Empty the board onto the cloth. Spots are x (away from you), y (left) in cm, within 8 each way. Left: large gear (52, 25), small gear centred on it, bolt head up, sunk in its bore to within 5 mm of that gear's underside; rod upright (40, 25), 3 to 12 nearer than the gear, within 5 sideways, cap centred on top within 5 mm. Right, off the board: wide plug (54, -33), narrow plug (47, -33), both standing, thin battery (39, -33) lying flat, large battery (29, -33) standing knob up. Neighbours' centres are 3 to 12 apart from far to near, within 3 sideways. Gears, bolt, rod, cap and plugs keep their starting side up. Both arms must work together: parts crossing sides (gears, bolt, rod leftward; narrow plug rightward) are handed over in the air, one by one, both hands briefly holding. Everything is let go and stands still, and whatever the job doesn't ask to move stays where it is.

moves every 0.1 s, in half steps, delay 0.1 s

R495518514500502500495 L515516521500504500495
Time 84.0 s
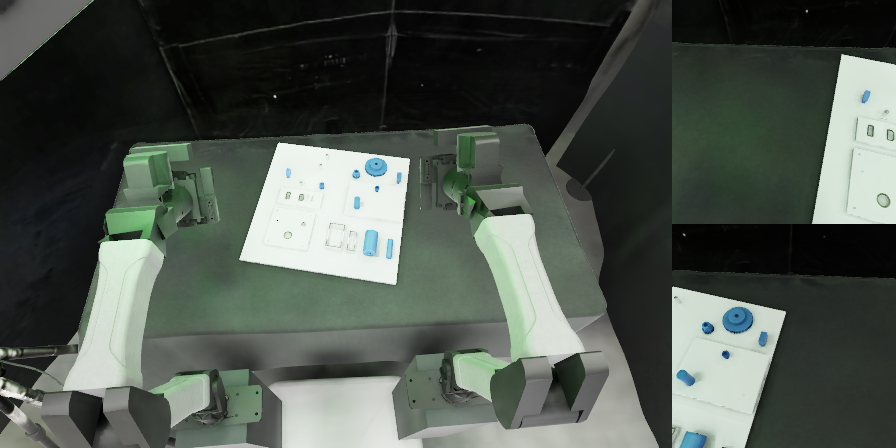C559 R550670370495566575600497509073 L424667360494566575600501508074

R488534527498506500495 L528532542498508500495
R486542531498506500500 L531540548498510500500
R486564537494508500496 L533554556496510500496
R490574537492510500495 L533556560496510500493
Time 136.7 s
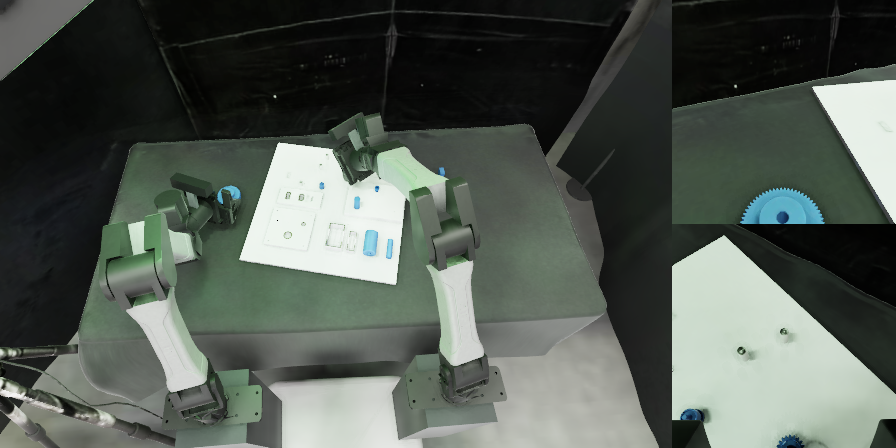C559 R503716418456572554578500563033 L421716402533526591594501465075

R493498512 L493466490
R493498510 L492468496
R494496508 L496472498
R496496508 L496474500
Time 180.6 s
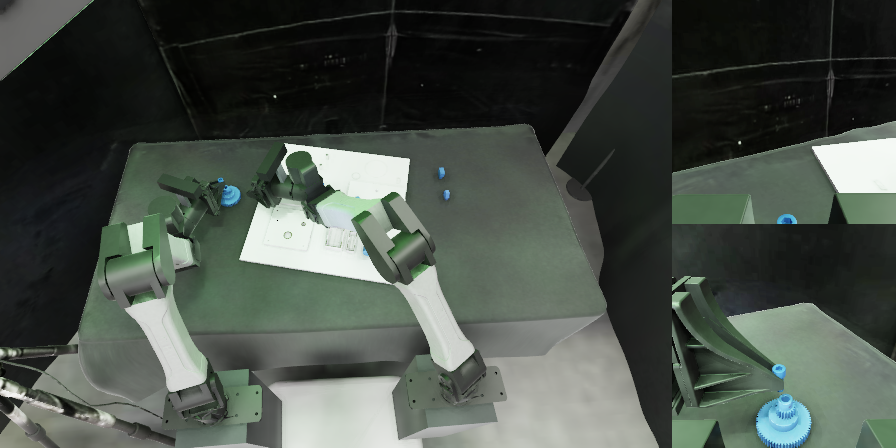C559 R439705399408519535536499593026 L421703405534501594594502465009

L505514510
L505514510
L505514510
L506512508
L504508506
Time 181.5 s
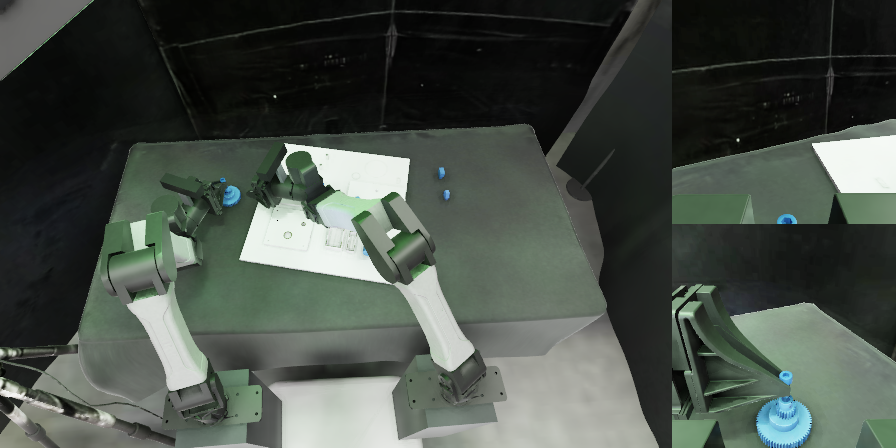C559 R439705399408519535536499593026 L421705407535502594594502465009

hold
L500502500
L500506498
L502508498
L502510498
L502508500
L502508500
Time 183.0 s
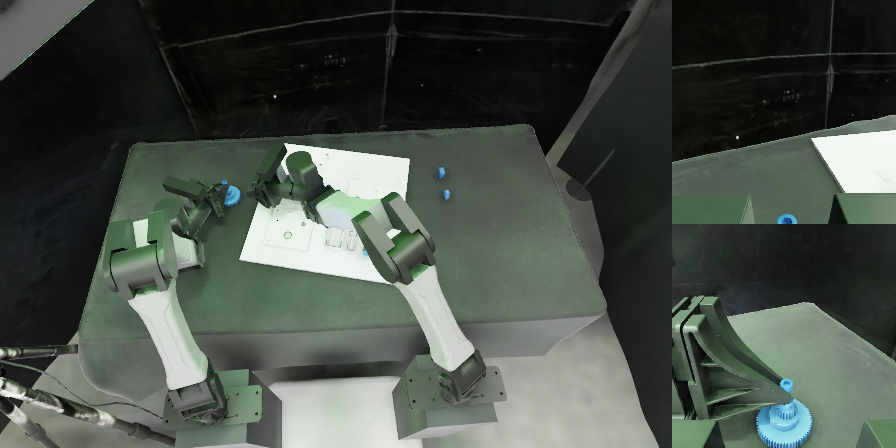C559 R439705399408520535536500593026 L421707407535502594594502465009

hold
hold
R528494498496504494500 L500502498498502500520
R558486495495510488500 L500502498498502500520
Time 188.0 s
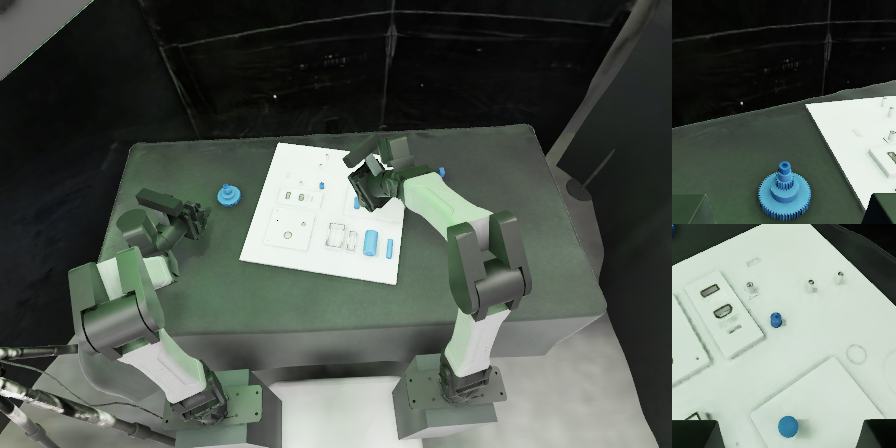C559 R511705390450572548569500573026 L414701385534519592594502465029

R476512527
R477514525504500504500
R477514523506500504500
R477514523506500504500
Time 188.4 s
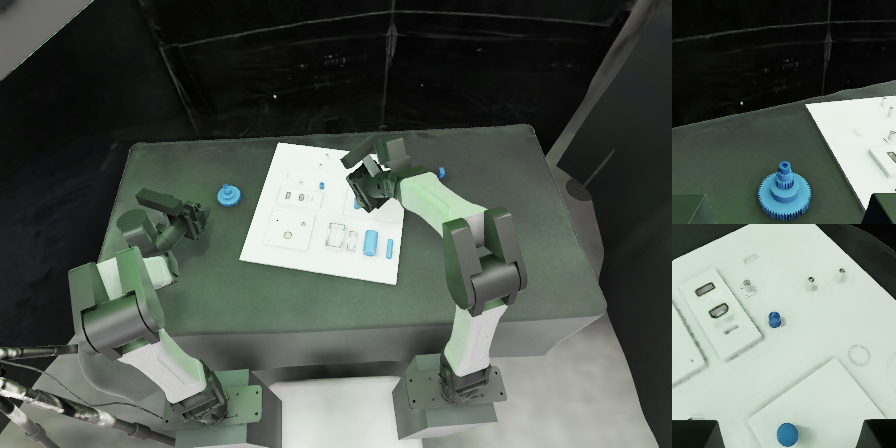C559 R510708391450572548569500572026 L414701385534519592594502465029

R477512519504500504500
R479516515
R479520513
R481516513
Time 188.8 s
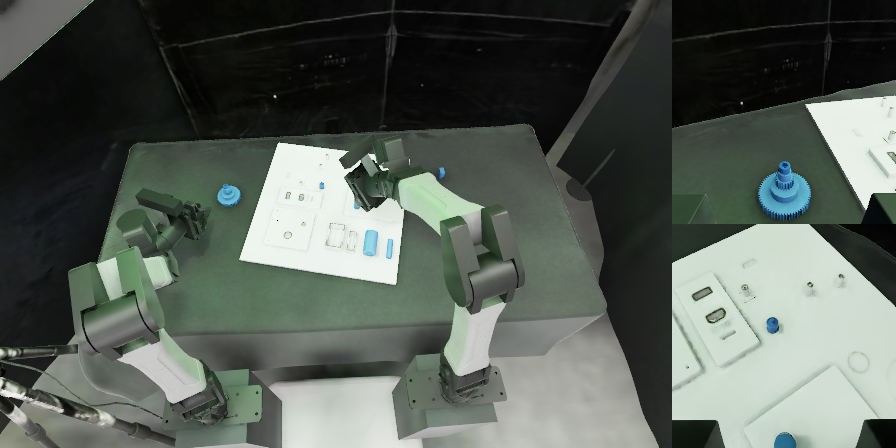C559 R509709392450571549569499572026 L414701385534519592594502465029

R481512511
R483508509
R483508509
R483508509
R483508509
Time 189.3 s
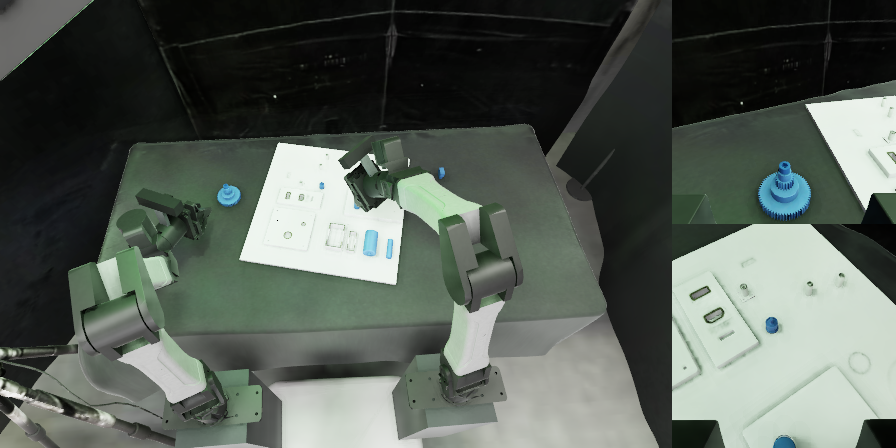C559 R509709393450571549569499572026 L414701385534519592594502465029

R486506507
R490502505
R494496508
R498492508
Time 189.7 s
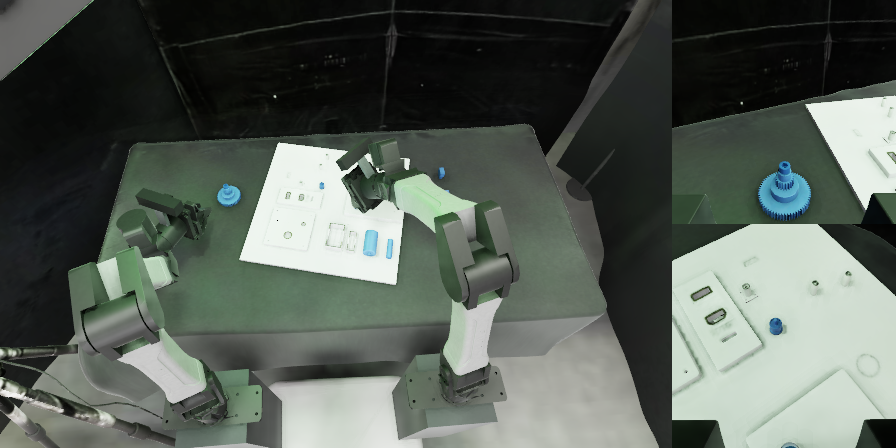C559 R507711393449571548569500572026 L414701385534519592594502465029

R498494506
hold
hold
hold
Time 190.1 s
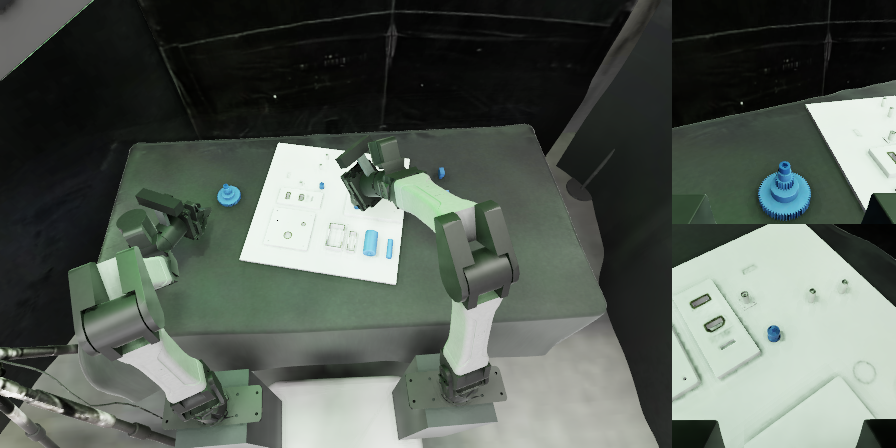C559 R507710394449570549569500572026 L414701385534519592594502465029

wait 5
R502502498500500500494
R502500498500500500494
R500502498500500500488
R500502498500500500490
R502502498500500500491
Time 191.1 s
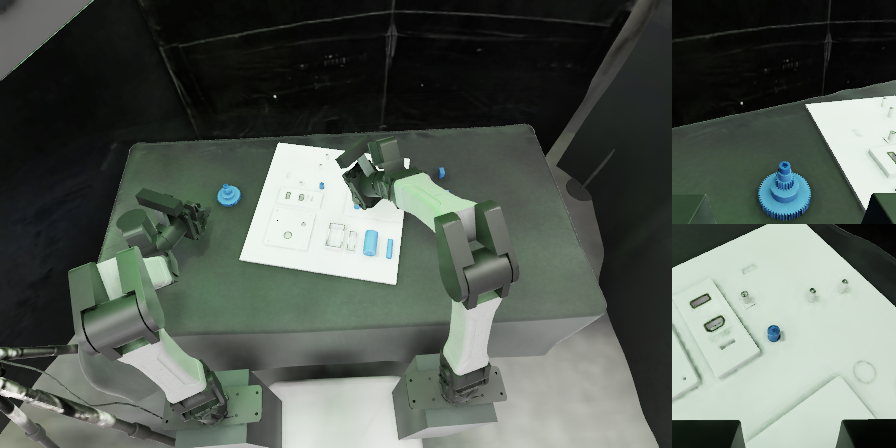C559 R507710394449570549569500572013 L414701385534519592594502465029

R502502498500500500493
R502502498500500500495
R502502498500500500495
R500502498500500500504
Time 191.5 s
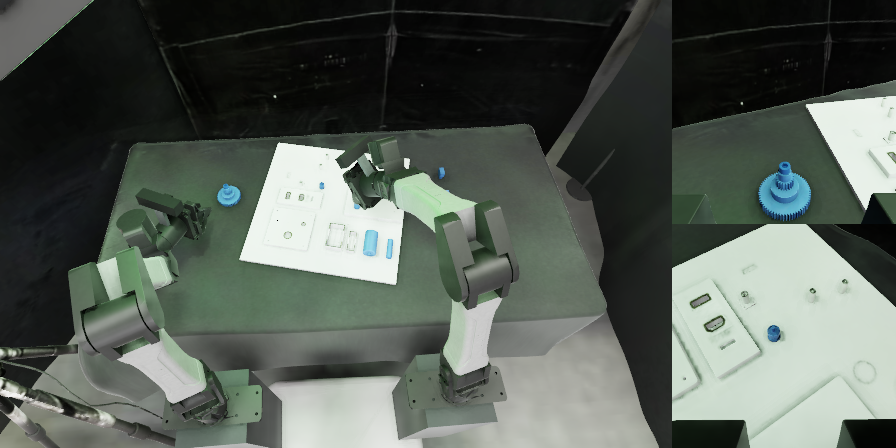C559 R507710394449570549569500572013 L414701385534519592594502465029

hold
hold
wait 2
R502494498 L528500502500514500500
R502484498 L558500503500526500500
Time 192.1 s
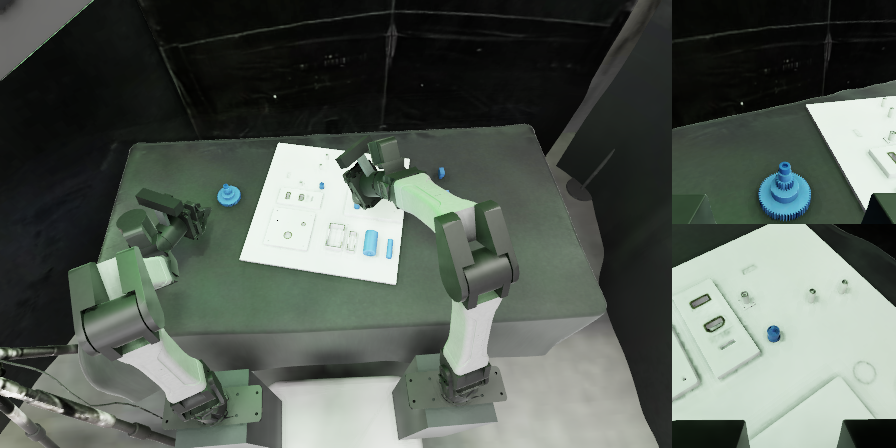C559 R507710394449570549569500572013 L414701385535518592593502465029

R500474498 L586498503502538498500
R500464498 L604500504500546498500
R502466498 L578500504500536498500
R500450498 L576502504500536500500
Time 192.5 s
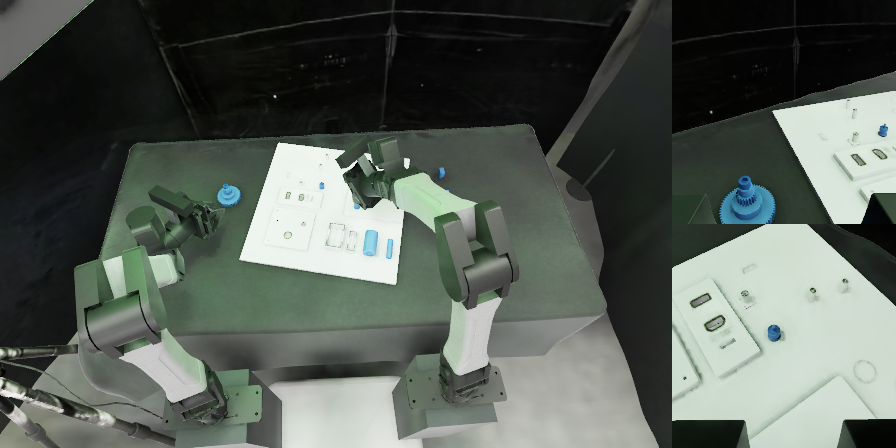C559 R507710394449571549569500572013 L426700385550516585586503449029

R500434498 L580510504498538500500
R500438498 L564514504496530500500
R500434496502492500500 L576518502494534498500
R500434496502484500500 L582518501492538498500
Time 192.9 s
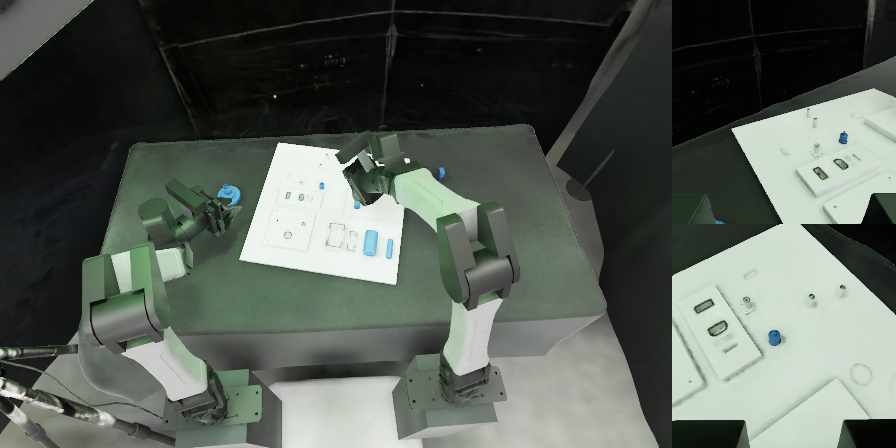C559 R507706394449571548569500572013 L436699386562515577577505437029

R500444496502484500500 L566518502492530498500
R494450492504472502500 L576516500494534498500
R495460488502462502500 L582516497494538498500
R497466488500468500500 L564518500492530498500
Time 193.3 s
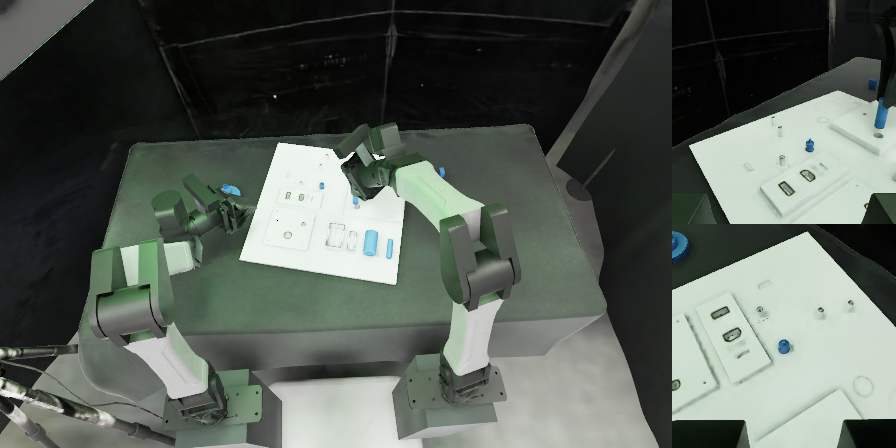C559 R506701393444571543561500579013 L446699387573514567567505426029

R492466492502462500500 L574516500494536498500
R489478487500456500500 L580516496494538498500
R493492486496464500500 L564518498492530500500
R493498484496460500500 L574518494492534500500
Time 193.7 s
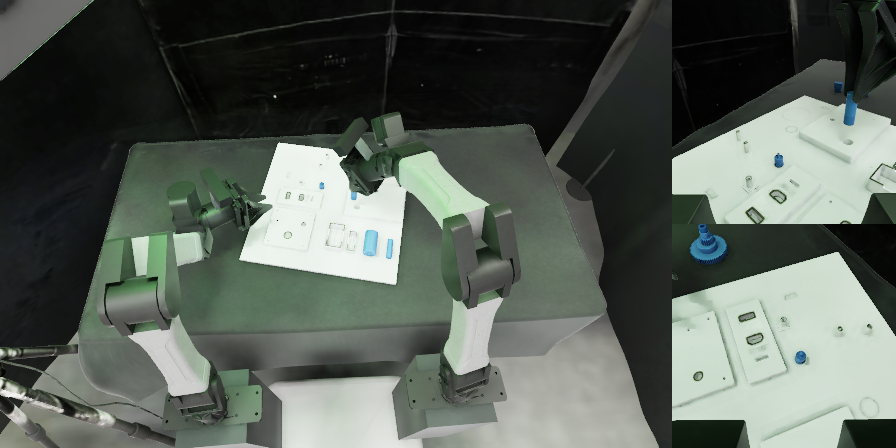C559 R504696394437569535547498588013 L457698387583514554554505416029

R493496480494456498500 L580518494492538500500
R493492486496464500500 L562518497492530500500
R493492484498460500500 L572520494492534498500
R493498478496456500500 L579522490490538497500
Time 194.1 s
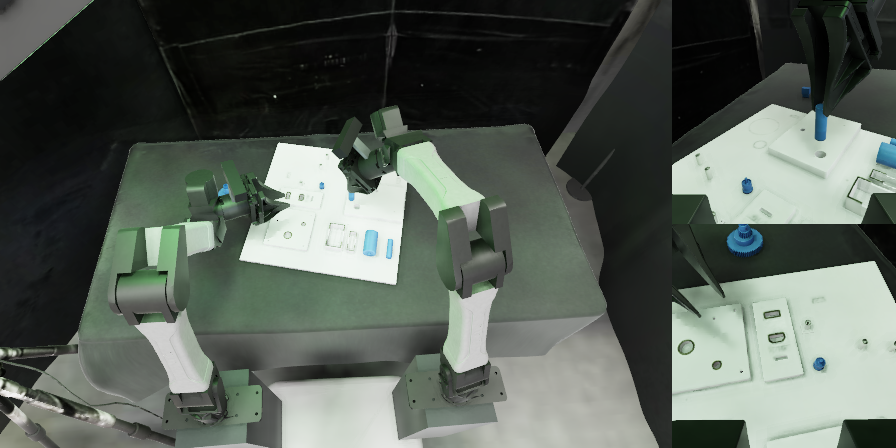C559 R503697392433570523531499595013 L467698387590513541540506409029

R495500484496464500500 L562520495492532500500
R493502482496462502500 L571520492492532500500
R495502478496462502500 L569518488490532499500
R495498484498466502500 L563522491490528499500
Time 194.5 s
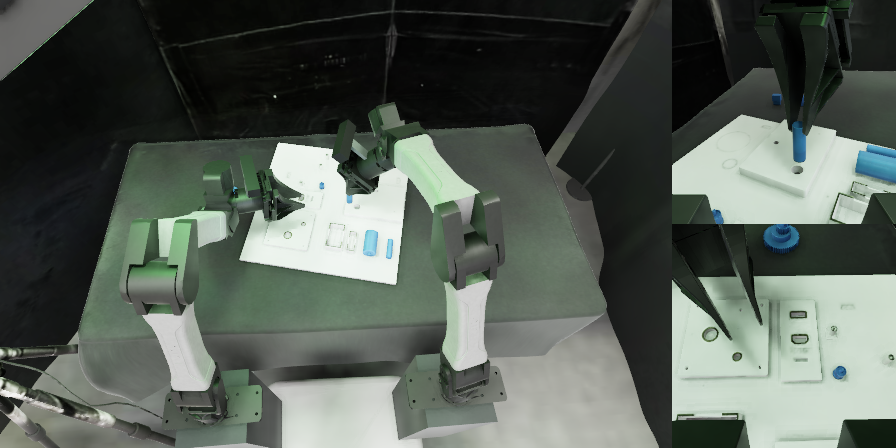C559 R501698391430571510514500599013 L477697388595513527526506404029

R495498484498468502500 L560524493490522499500
R495496482498470502500 L553526491490516499500
R493496484498472502500 L546524497490512499500
R493496486498476502500 L542522500490510499500
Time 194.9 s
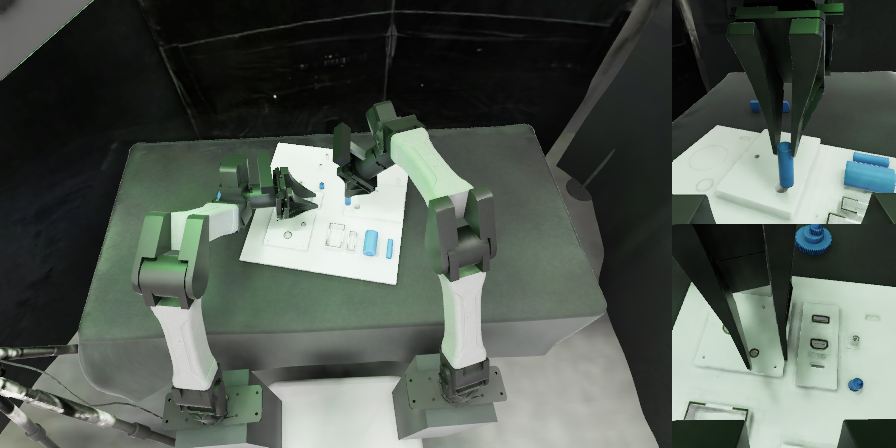C559 R501698390429571501500499600013 L485699387597513518518506402029

R493496486496478502500 L534518502492508500500
R495496488496484502500 L528516502492506500500
R495494488498486502500 L526518501492504500500
R497494488498486502500 L526518505492502500500
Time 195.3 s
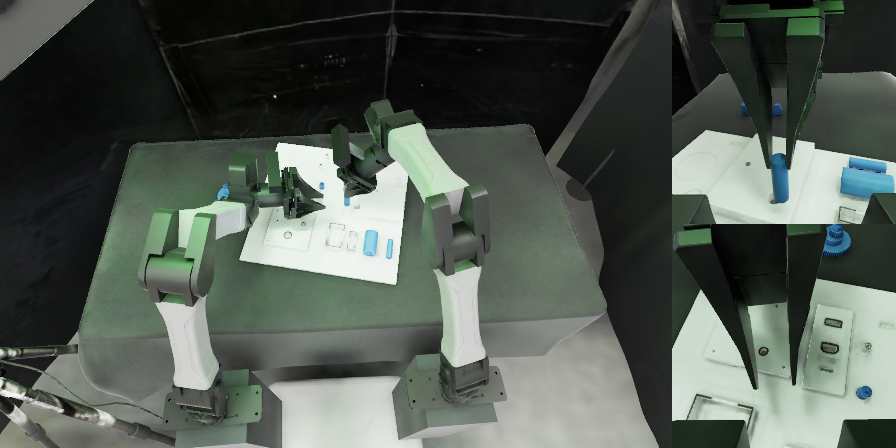C559 R501699389430571495493500600013 L488699387598513516515505401029

R494494492498486504500 L528518508494500500500
R492494494498486504500 L528516510
R494496492498488504500 L521514511
R496494492498492502500 L515514511
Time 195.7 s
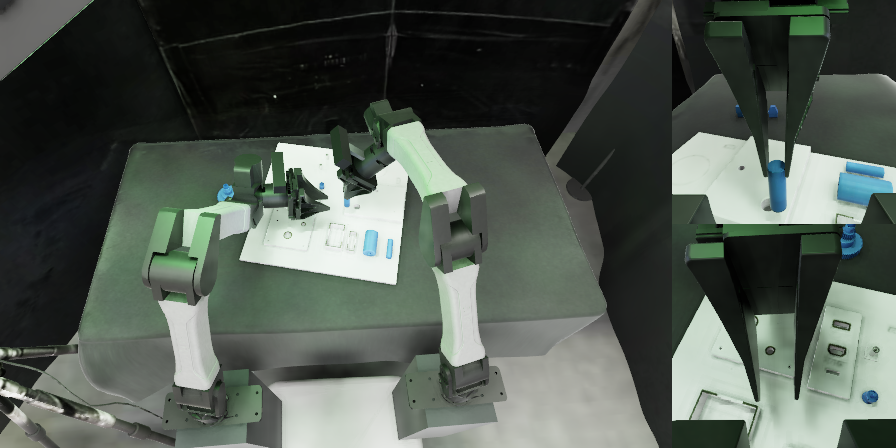C559 R500699388430571491488500599013 L491699387598513515514504401029

R496492494498494502500 L511516511
R494492498 L509518511
R494492500 L510516509
R496496498 L506508504
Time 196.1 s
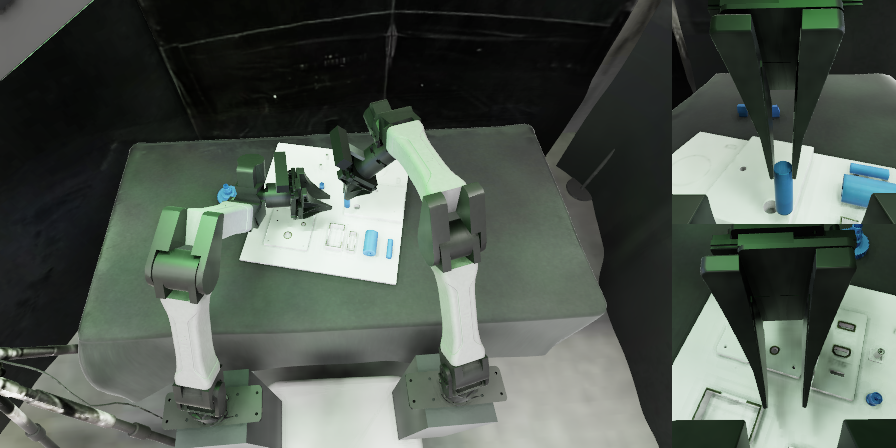C559 R500698388430571490486500599013 L492701388598513515515503401029

R496498496
R498498496 L500496502
hold
hold
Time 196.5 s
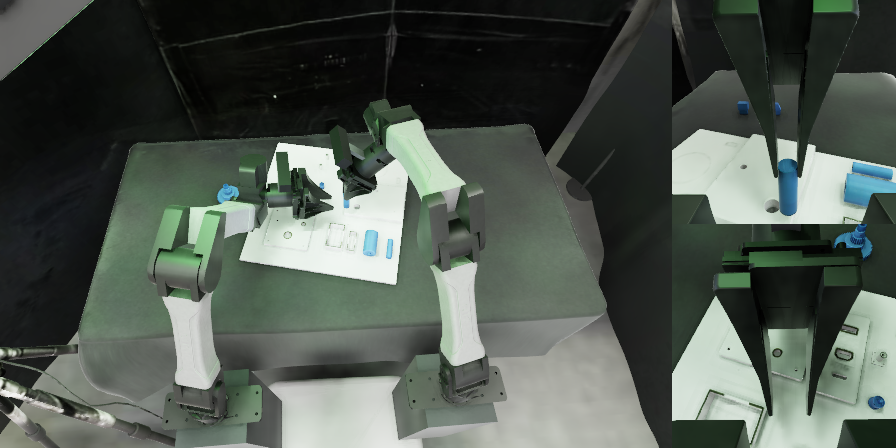C559 R500698387430570489485501599013 L493701389598513515515502401029

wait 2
L516502499
L528504502
L536504502
L530504504
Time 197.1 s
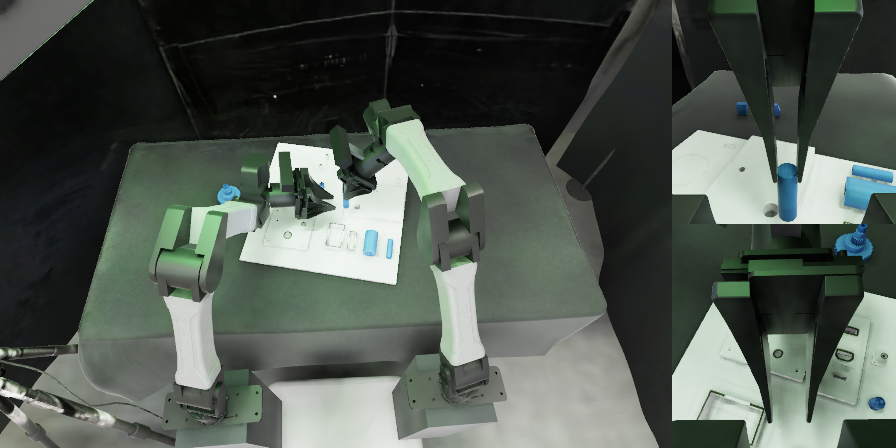C559 R500698387430570489485501599013 L496701388598514515514502401029

L524504505
L518504507
L518502509
L520504505
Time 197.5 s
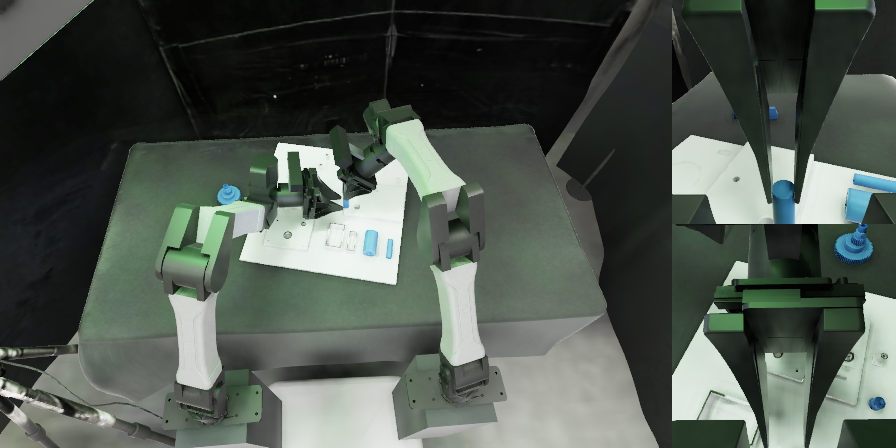C559 R500698387430570489485501599013 L499702389598514515515502401029

L518502505
L516502505
L514502505
L510504505
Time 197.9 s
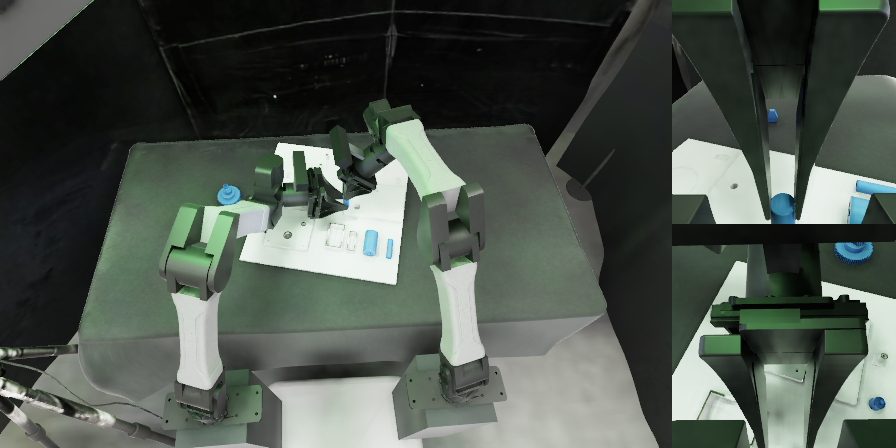C559 R500698387430570489485501599013 L502702389598514515515502401029

L506504502
L502504502
L502504502
L502502502
hold
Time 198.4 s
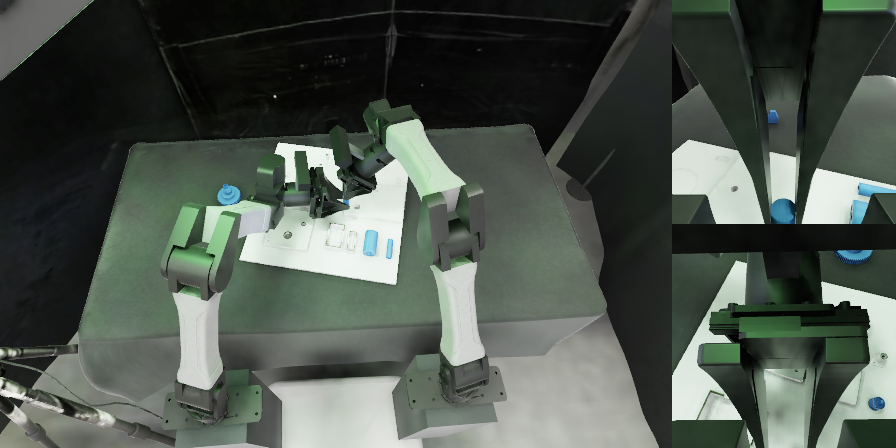C559 R500698387430570489485501599013 L503702389598514515515502401029

hold
hold
L502502500500500500494
L500500500500500500494
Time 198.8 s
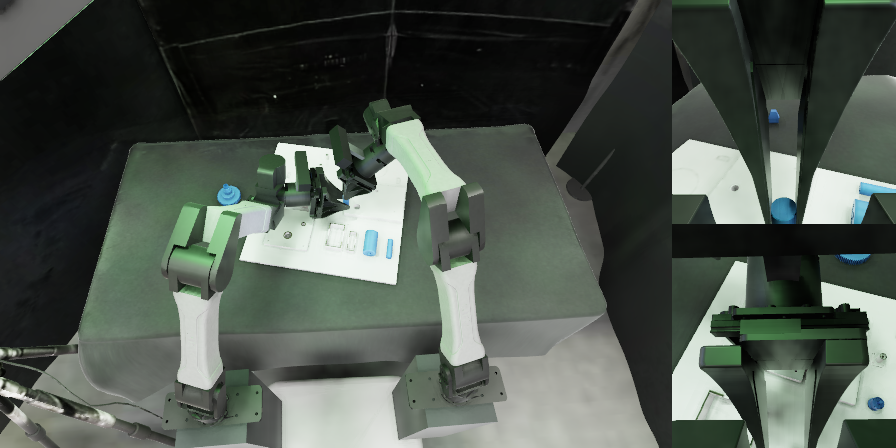C559 R500698388430570489485501599013 L503702389598514515515502401026

L500500500500500500488
L500500500500500500489
L500500500500500500494
L500500498500502500492
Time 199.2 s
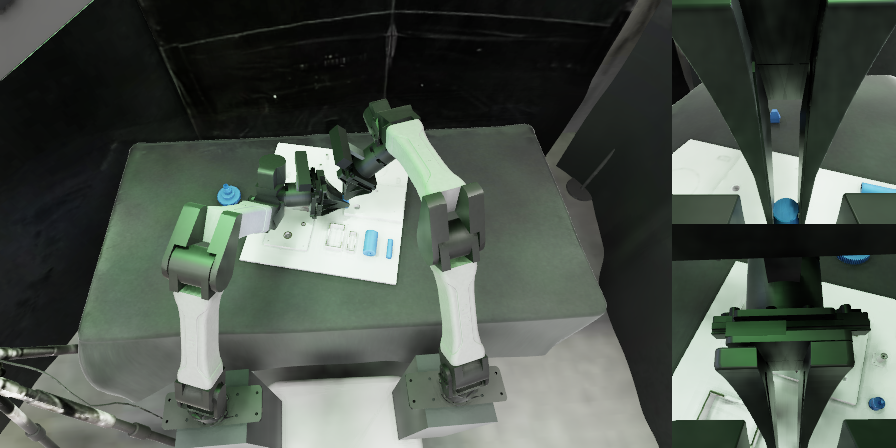C559 R500698387430570489485501599013 L503702389598514516516502401014

L500500498500502500495
L500500498500502500495
L500500498500502500504
hold
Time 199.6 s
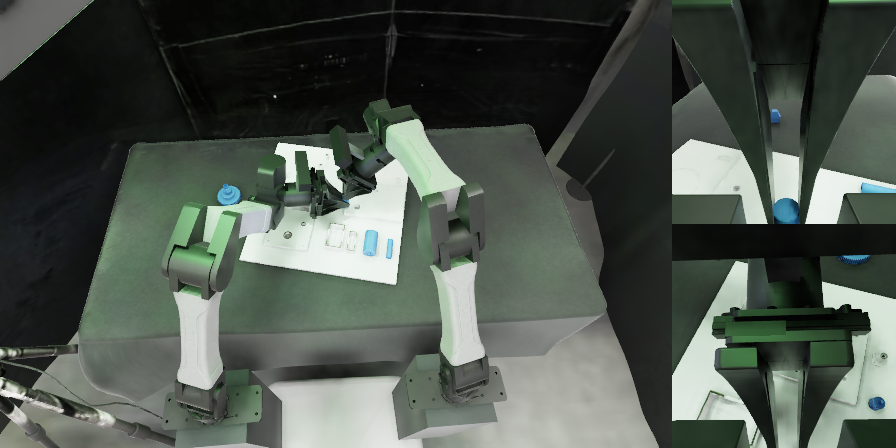C559 R500698387430570489485501599013 L503702390598514516516502401013

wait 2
R500500500500500502516
R500500500500500502516
R500500500500500502512
hold
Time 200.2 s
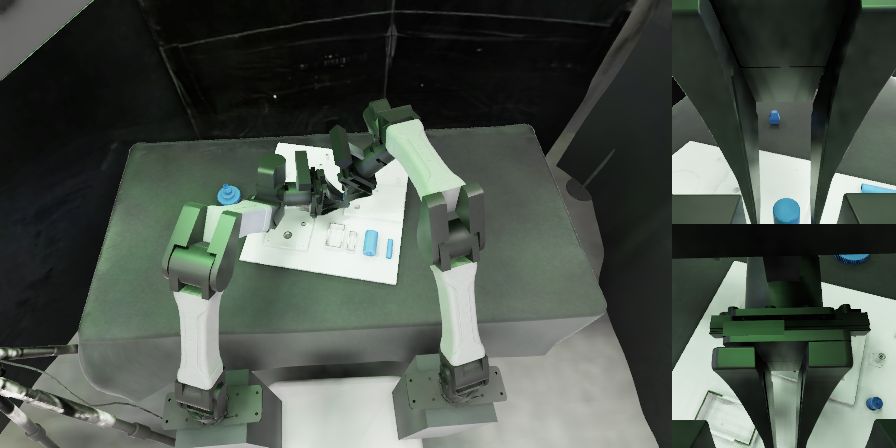C559 R500698388430570489485500599029 L503702390598513515515503401013

L498504498
hold
hold
R518492499498502500500 L482502499
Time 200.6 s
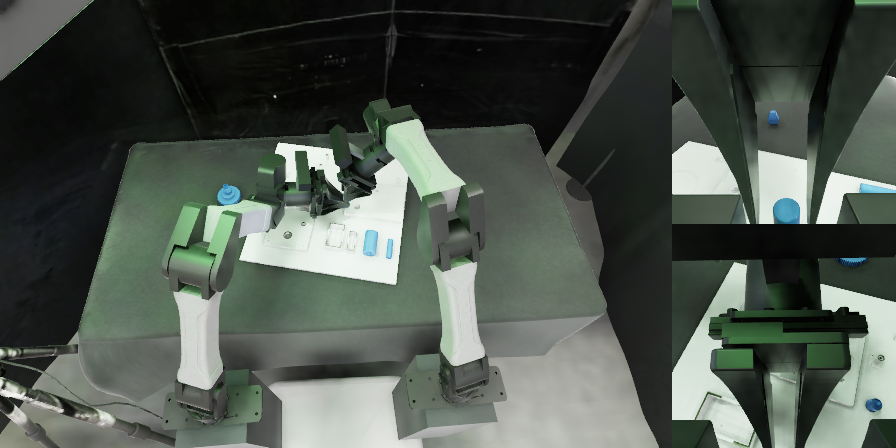C559 R500697388429570489485500599029 L503702389598513515515502401013

R534480502498504498500 L464502496498498500500
R542480494498514496500 L446502493498490500500
R544478492500524494500 L426502494498482500500
R537486480501536490500 L414494491500472500500
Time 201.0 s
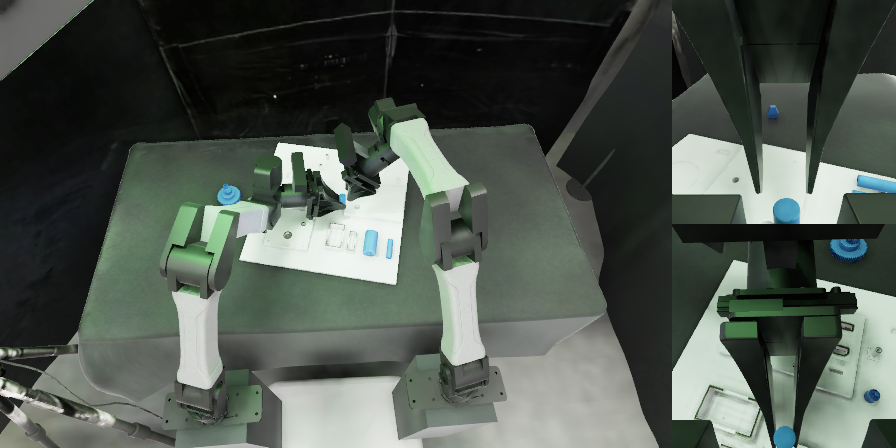C559 R504698387429570490489503599029 L497706388597515517517498402013

R529484482505544488500 L416472499508468498500
R523484487509552486500 L416454505516464499500
R520488497509556486500 L415452513518460499500
R516494499509556486500 L411458513516458499500
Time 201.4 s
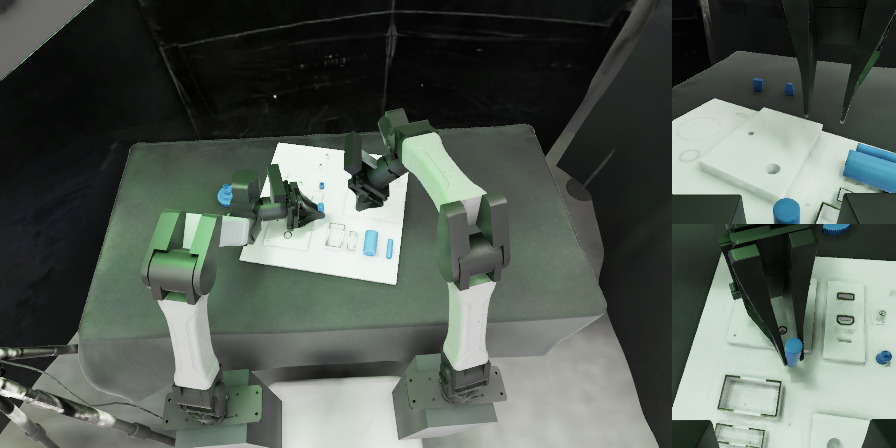C559 R508698380433574503509505599029 L484707385594516530531497405013

R516496501507558488500 L411466511512456499500
R520498499505560488500 L409468509510456499500
R524496497503562488500 L409468509510456499500
R524496495503562488500 L409464511512458501500
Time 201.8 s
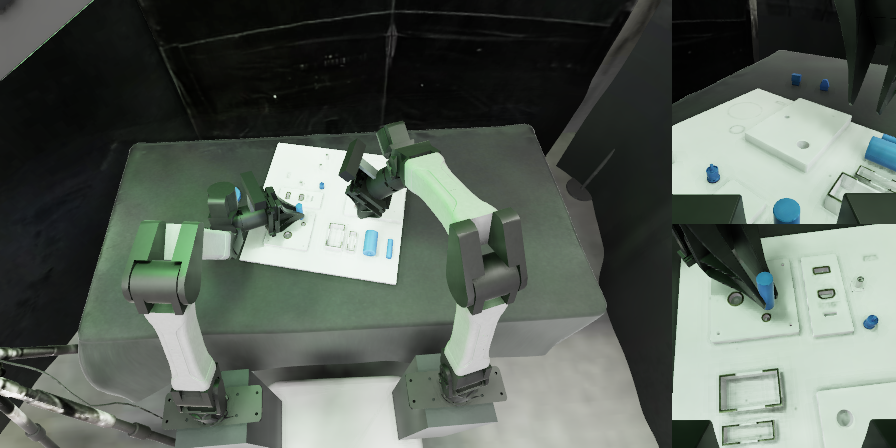C559 R510700377440578518533504594029 L470707385586516548549497413013

R525496491503562488500 L407464509512458501500
R525498489501562488500 L407466507512458501500
R527498487499562490500 L408470505510456501500
R529498488499564490500 L408472503510456501500
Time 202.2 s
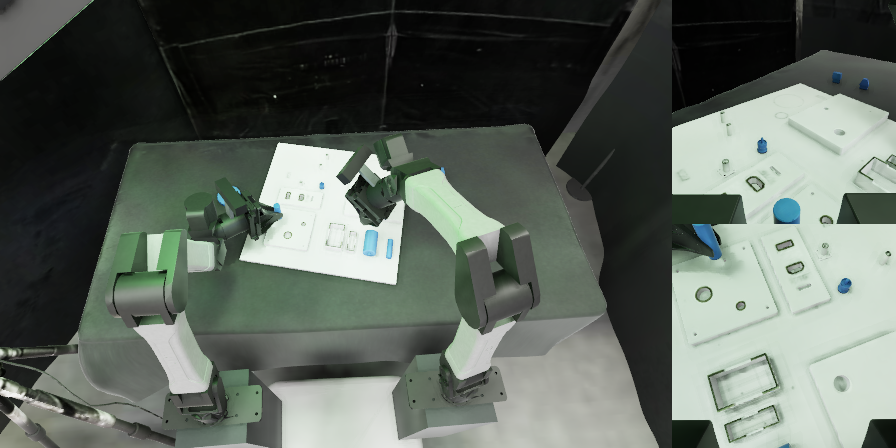C559 R513701373452582531556502583029 L456706384576517563564499423013

R529500484497564490500 L406472503510458501500
R529502482496564492500 L406472503510458501500
R529502480496562492500 L406474503510458501500
R529502478496562492500 L410484501510458501500
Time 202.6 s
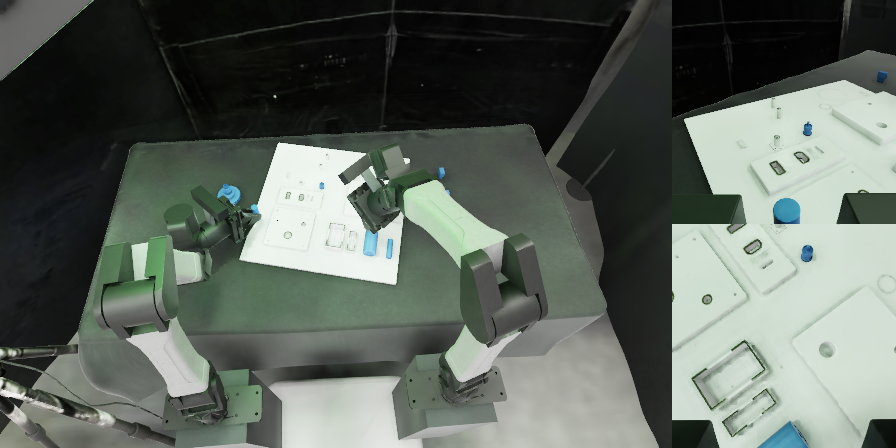C559 R516703370465585539576502565029 L443706384562517576577499437013

R529502476494562494500 L412494499510458501500
R530500474494562494500 L416506499510456501500
R530500472494560494500 L420514500508458500500
R527498475494548494500 L440514503508468500500
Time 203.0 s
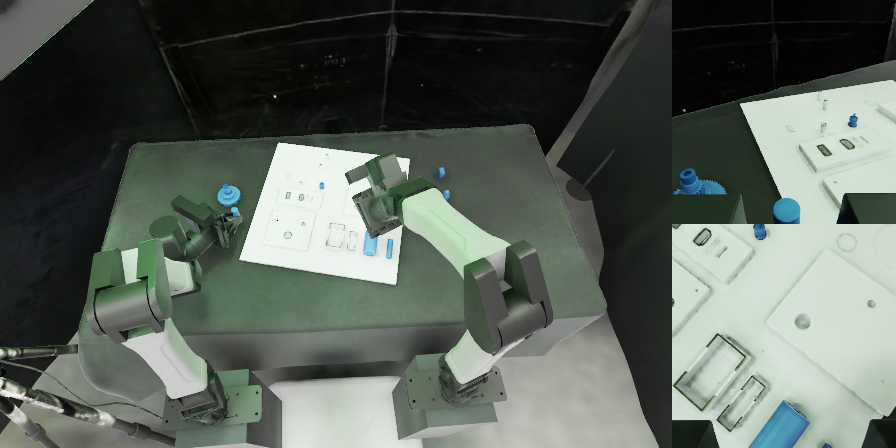C559 R518704367478587543590502543029 L431709383547516587588500452013

R528500471492548496500 L450516501506472500500
R530500468490550495500 L458514502508476500500
R526500469492540496500 L466506500508480500500
R526500465492542496500 L474508501506486500500
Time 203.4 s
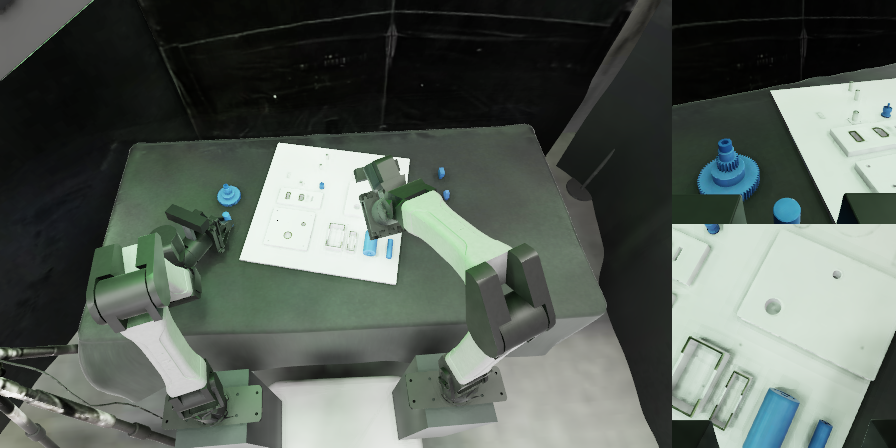C559 R520704364487589544597502524029 L426714382539516590592500460013

R526500463492542496500 L480502501506488500500
R526500467492540496500 L484500501506490500500
R526498469492538496500 L486500499506492500500
R524498471492534496500 L488498499506492500500
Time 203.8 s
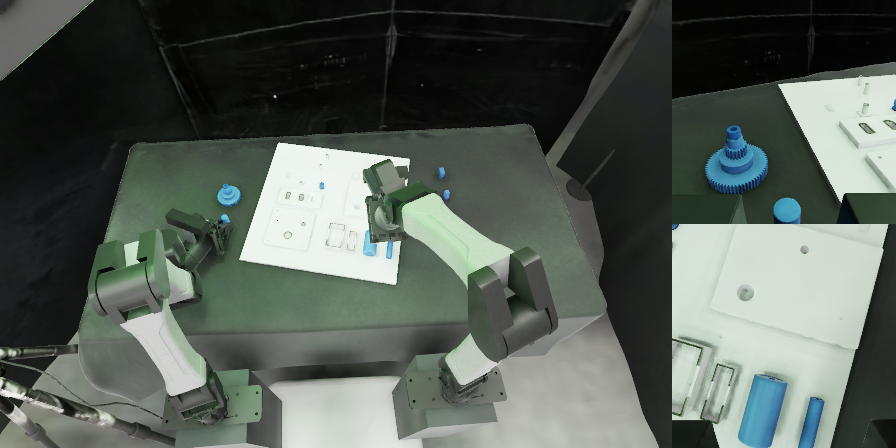C559 R522705361495591542600502508029 L425716383538516591592501461013

R524498471492534496500 L488498499506492500500
R522496473494532496500 L488498499504492498500
R519496475496530496500 L488498497504492498500
R519494475496528496500 L488500497502492498500
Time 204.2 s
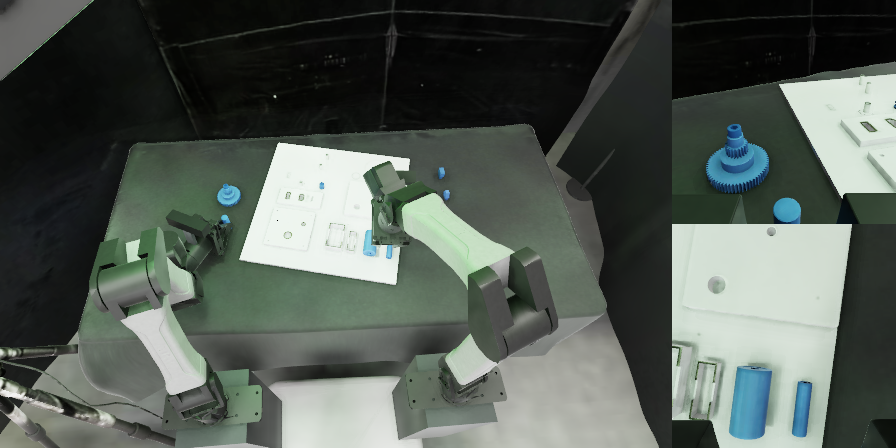C559 R524705358501592539600501495029 L425716383538515591592502462013

R517494479498520496500 L488500495502492498500
R515496483498514496500 L488500495502492498500
R513496487498510496500 L488500495500492498500
R513496489500508496500 L490500495500492498500
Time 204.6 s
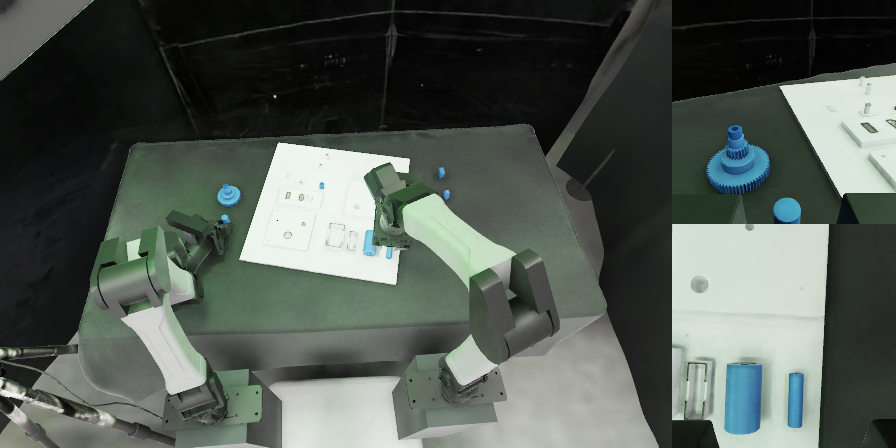C559 R525705357503593538599502489029 L425716383538514592592503462013

R513496491500506496500 L490500495500492498500
R513496491500506496500 L490500495500494498500
R510496493 L492500496
R506498494 L494500498
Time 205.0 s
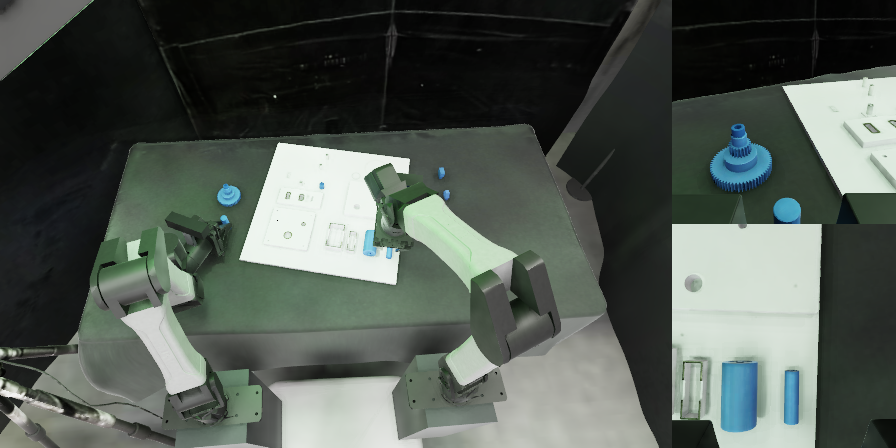C559 R526705356505593538599501487029 L424716383536514592593502464013

R504500496
hold
hold
hold
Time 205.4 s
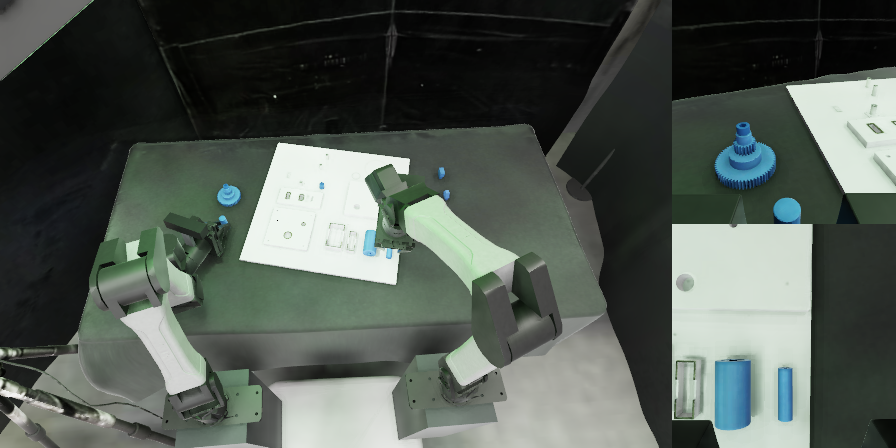C559 R526705356506593537599499486029 L423716382535514593593502464013

hold
R500508508 L502500500500500500519
R501516512 L502500500500500500519
R501526518 L502500500500500500515
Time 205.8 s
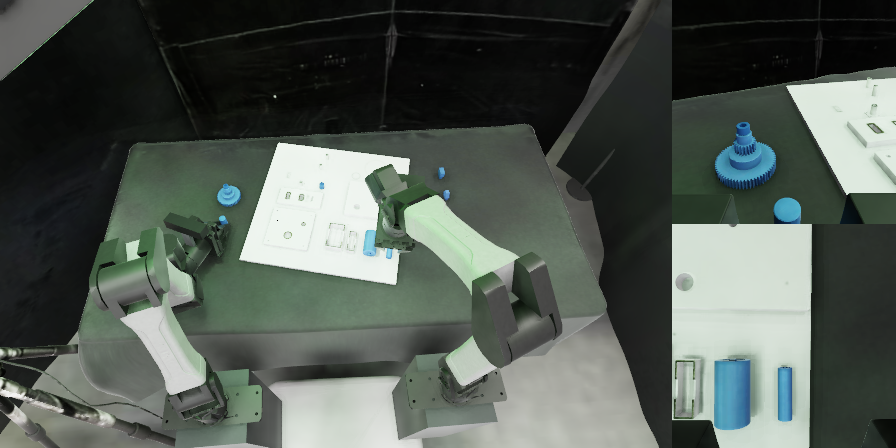C559 R527705356506593537599499486029 L423716382534514593594501465035

R501534526
R500540530500500502500 L497492488
R502546534 L493484474
R500544532 L498466470498502502500
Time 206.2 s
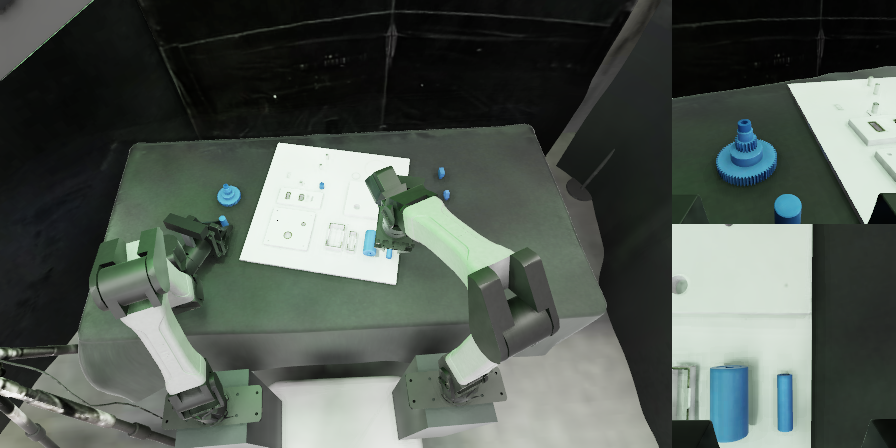C559 R527709358507593537599499484029 L423718380533515593594500466032

R498542530 L507442476498504504500
R497536526 L532424500494506508500
R497530524 L552430509483506509500
R497526520 L561450515475506509500
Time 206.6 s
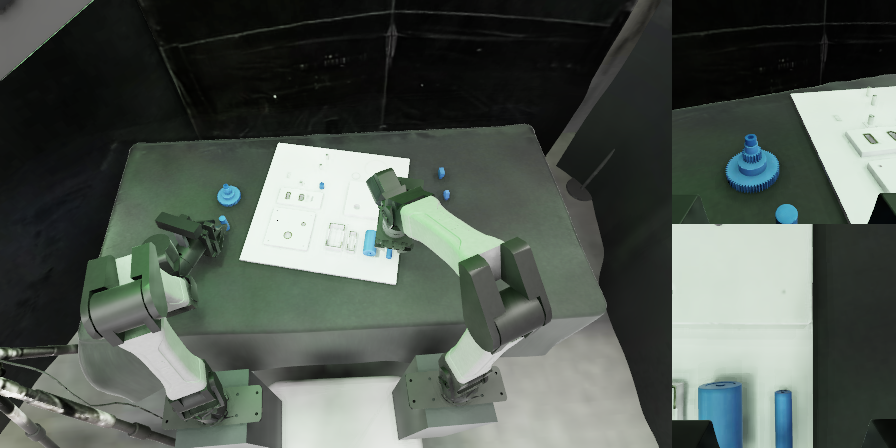C559 R527713360507593537599499484029 L425706379533515593594503466032

R497526518 L565468522467502508500
R499528516 L563486522463498508500
R499528514 L559500519463496508500
R499528514 L563508520463494510500
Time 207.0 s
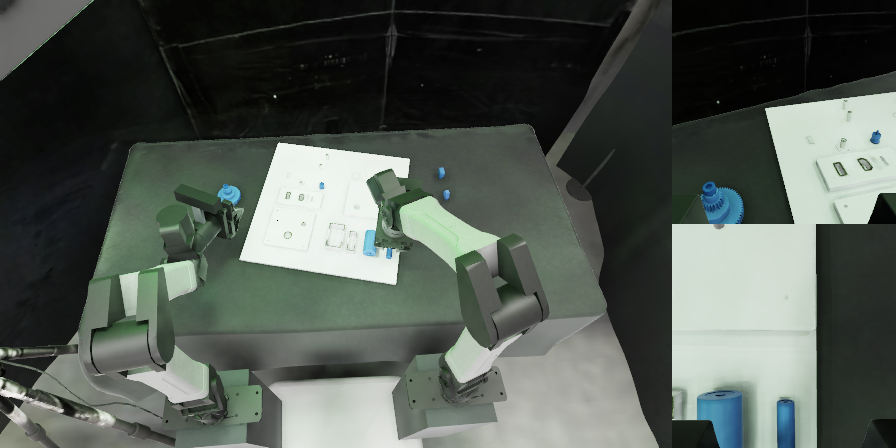C559 R527715361506592538599500484029 L437699385536527589592502462032

R499528514 L563510522467494510500
R499528514 L567506526469494512500
R499526512 L569510528469494510500
R499524510 L569518528467492510500
